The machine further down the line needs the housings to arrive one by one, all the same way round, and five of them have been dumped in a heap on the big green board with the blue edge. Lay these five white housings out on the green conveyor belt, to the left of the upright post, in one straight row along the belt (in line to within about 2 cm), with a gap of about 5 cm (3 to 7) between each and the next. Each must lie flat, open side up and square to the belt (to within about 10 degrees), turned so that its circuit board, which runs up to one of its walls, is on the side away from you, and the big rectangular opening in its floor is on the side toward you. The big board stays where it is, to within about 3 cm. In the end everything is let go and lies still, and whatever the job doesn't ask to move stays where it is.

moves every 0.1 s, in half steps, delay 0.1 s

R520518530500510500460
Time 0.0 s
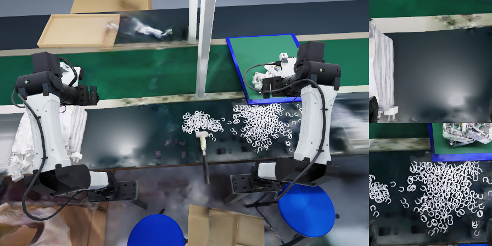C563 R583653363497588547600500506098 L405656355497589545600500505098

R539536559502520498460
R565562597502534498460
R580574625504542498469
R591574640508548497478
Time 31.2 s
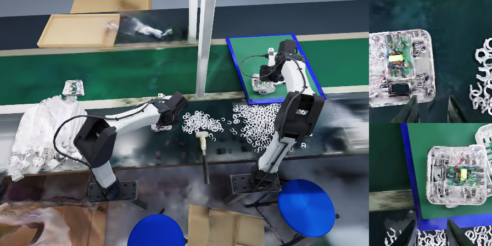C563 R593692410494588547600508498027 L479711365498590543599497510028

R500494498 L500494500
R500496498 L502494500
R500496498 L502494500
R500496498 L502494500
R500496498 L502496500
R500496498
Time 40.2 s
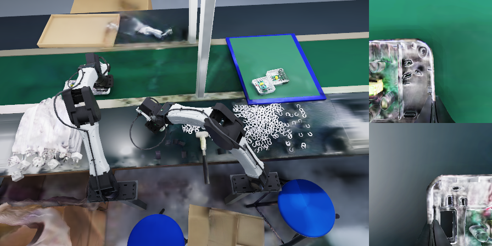C563 R458723363463589526558500582002 L392727427498592539600500505002

R510542495494500494515 L500508498502500500515
R508528495496500496512 L500508496500500500512
R504512498 L502506494
hold
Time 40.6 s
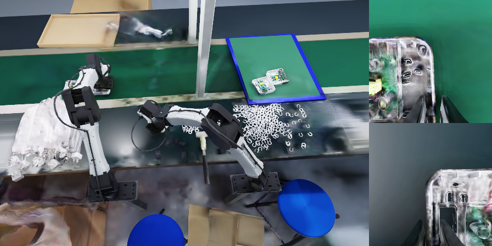C563 R460729362465590525558500582016 L392729427498592539600500505016

L500496498
R498472502504502504500 L500468502506500500500
R494444504505500510500 L500440504512500501500
R492418505509500515500 L499412508516500503500
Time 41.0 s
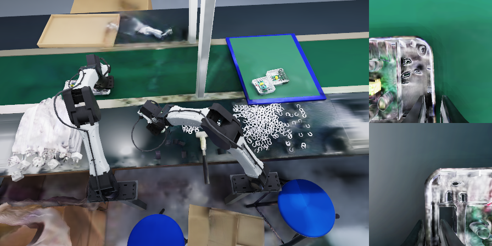C563 R460729362465590525558500582016 L392729426498592539600500505016

R487390507510500521500 L497382516524500504500
R517368509512504521500 L516368505524506504500
R552364508512510521500 L539372489522510504500
R608392505507516513512 L569402463512518501512
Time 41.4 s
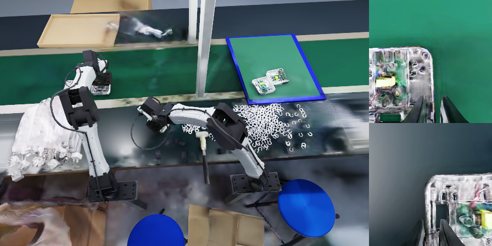C563 R461719363461588528558500581016 L392718426498589545600501505016

R642420505504520506512 L592430451506524500512
R660444503502522502506 L601454444500526500507
R662456501500522500500 L599464442498526500500
R660458501500522500500 L593468439500526500500
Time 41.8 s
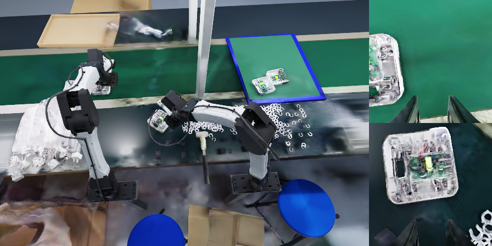C563 R485711363464588532567500574027 L406710418503589545600500493027

R660458503500520500500 L591466437502524500500
R664462507498518498500 L590466433502524500500
R666468509496518496500 L587466435504524500500
R663474517496516496500 L586472433506522498500
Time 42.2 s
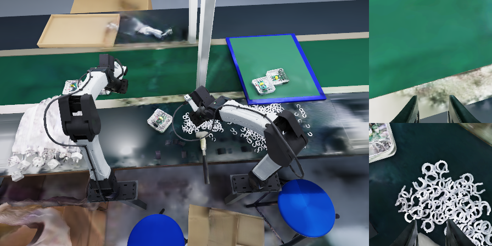C563 R513706366471588536578500563027 L422709406509591540598499480027

R661478521494514496500 L584476428506522498500
R656480530494512496500 L582480428506520498500
R649482538494510498500 L582478430506520498500
R641480549496510500500 L580480430506520498500
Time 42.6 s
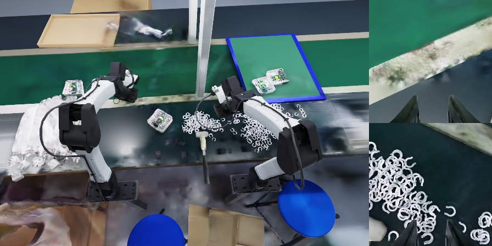C563 R542705373479590538587500549027 L436709393514592538595499468027

R633474565500508500500 L578484428506518498500
R624472582502508502500 L576486426506516498500
R621476588502508502500 L576488426506514498500
R619478590502508502500 L572490427506512498500
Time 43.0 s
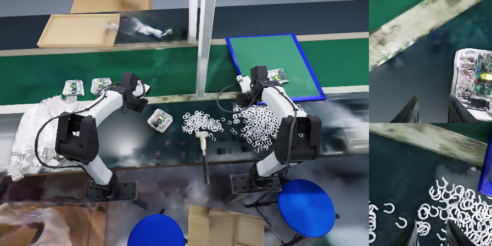C563 R568703386485591539593500536027 L450709379519591535589498455027

R617480594502508502500 L570492429508510499500
R607488595502508502500 L568494427508510499500
R599498594500508502500 L568494429508510499500
R562512573 L555492442508506499500
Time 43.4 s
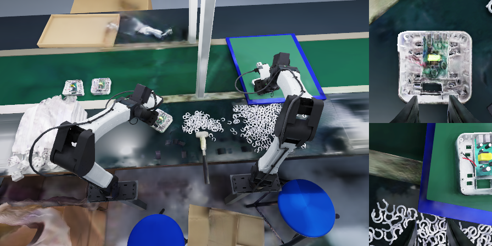C563 R590703403489591541596499526027 L463711365525591533583498445027

R532518555 L544490455506502498500
R502510524 L522488480506496500500
R491496515502496504500 L508488495506494500500
R489486507 L498488504506492500500
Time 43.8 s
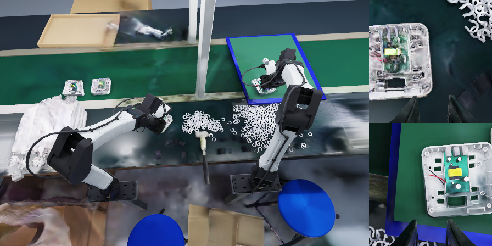C563 R598708411491591540597500524027 L471711357527591532580497440027

R489482507 L494488506506494500500
R489482507 L494488504506494500500
R489482507 L496488504506496500500
R489482507 L496488504506496500500
